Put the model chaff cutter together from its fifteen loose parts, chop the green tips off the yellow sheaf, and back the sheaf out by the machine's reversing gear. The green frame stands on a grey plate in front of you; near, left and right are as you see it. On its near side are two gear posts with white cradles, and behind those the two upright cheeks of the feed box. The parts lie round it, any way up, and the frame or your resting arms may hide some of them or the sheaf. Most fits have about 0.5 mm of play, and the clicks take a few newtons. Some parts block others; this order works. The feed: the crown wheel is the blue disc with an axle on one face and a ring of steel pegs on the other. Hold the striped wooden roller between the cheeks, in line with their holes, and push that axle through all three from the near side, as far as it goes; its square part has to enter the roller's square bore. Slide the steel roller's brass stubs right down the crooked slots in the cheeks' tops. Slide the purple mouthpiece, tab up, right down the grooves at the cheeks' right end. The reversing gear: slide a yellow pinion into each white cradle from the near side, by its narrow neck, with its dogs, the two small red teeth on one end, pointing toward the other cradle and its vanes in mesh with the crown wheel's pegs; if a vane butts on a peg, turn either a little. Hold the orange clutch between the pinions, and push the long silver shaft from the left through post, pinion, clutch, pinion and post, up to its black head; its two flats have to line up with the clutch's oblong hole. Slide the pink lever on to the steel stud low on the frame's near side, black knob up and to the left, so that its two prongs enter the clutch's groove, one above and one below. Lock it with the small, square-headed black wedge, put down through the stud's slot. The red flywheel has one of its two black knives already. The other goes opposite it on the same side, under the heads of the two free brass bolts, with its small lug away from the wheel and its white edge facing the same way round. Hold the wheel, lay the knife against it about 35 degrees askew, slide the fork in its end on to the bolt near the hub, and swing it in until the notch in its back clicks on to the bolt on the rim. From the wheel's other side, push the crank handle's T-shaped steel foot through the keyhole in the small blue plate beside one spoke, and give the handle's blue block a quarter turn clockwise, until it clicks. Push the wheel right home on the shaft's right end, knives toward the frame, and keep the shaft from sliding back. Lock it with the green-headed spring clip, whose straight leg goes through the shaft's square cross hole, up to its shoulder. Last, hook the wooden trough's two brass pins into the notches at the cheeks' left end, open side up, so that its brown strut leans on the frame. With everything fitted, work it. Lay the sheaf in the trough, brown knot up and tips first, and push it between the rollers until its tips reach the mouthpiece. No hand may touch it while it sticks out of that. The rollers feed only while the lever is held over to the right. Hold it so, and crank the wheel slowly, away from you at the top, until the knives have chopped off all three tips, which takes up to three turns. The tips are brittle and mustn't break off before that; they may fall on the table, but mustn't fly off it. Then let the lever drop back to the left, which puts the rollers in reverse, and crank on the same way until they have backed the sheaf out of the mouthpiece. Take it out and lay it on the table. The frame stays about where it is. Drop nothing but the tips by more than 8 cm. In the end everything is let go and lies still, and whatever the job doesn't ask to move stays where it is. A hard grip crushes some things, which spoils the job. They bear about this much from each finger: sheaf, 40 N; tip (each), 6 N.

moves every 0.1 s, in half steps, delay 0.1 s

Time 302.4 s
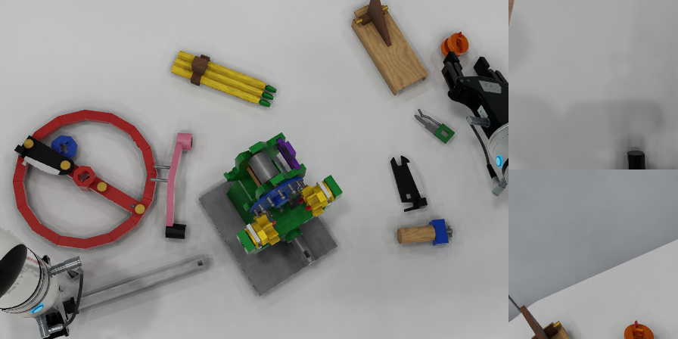C574 R563725352482547586593537499039e587655237 L439723273495600498468501595028e417639230

R497506526 L498526498
R498506520 L500522498
R499504516 L500518500
R500502512 L500516500
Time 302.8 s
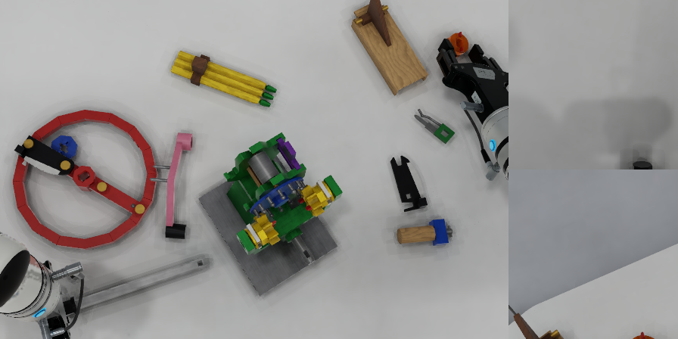C574 R562726356482547586593536499039e586653245 L439728273495600497468501595028e418640228

R500500510 L500514500
R501500506 L500512498
R501502506 L500506500
R501504508
